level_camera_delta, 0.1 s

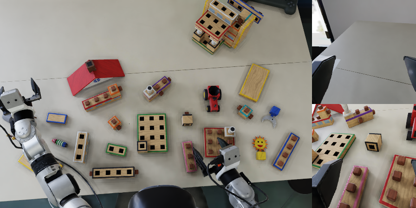R 154 871 157, -44 35 83, 90 22 38, 83. L -421 831 333, -36 14 92, 93 5 36, 83. Camera 950, 0 95 31, 100 0 0

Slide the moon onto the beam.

R536498502499509498460
